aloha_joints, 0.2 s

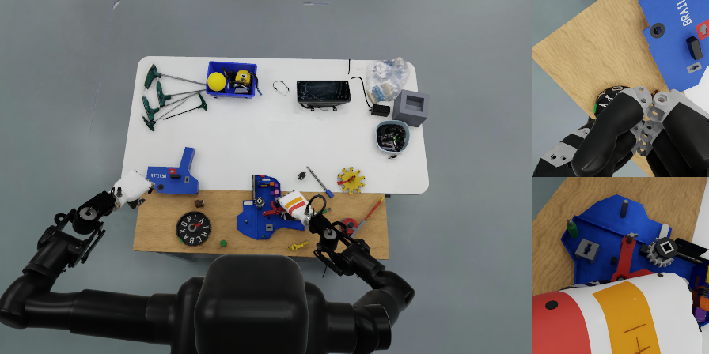R joints 16 -20 33 84 -124 -1 -8, 337 -65 49, -16 62 -77, 91 39 13, 20, tips -40 129 183, -44 173 202, -46 125 145, -65 132 133, -87 137 128. L joints -14 75 -47 -97 116 -6 -15, 339 372 187, -10 -18 -98, 87 -50 0, 21, tips 36 109 196, 39 166 208, 41 119 149, 61 124 139, 84 127 136. Camera 79 -25 1306, 29 1 -96, 4 -100 0
[-0.245, 1.309, -0.819, -1.689, 2.026, -0.098, -0.253, 0.21, 0.036, 0.109, 0.196, 0.039, 0.166, 0.208, 0.041, 0.119, 0.149, 0.061, 0.124, 0.139, 0.084, 0.127, 0.136, 0.288, -0.350, 0.578, 1.471, -2.171, -0.022, -0.145, 0.21, -0.040, 0.129, 0.183, -0.044, 0.173, 0.202, -0.046, 0.125, 0.145, -0.065, 0.132, 0.133, -0.087, 0.137, 0.128]

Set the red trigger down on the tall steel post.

[-0.245, 1.309, -0.819, -1.689, 2.026, -0.098, -0.253, 0.27, 0.036, 0.109, 0.196, 0.039, 0.166, 0.208, 0.041, 0.119, 0.149, 0.061, 0.124, 0.139, 0.084, 0.127, 0.136, 0.285, -0.337, 0.572, 1.439, -2.177, -0.038, -0.132, 0.00, -0.040, 0.129, 0.184, -0.044, 0.173, 0.202, -0.046, 0.125, 0.145, -0.065, 0.132, 0.133, -0.087, 0.137, 0.128]
